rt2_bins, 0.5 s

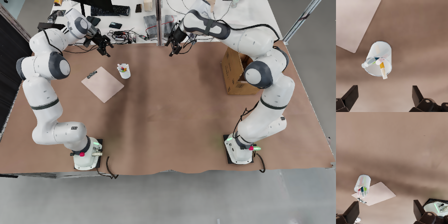R 536 -50 368, -14 54 -83, -97 -26 0, 88. L 680 374 222, -10 -49 -87, 98 -17 -1, 88. Camera -285 -8 1211, 41 -3 -91, -4 -100 1

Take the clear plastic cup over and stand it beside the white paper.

1 128 128 128 128 128 128 0 128 128 128 128 128 128 1
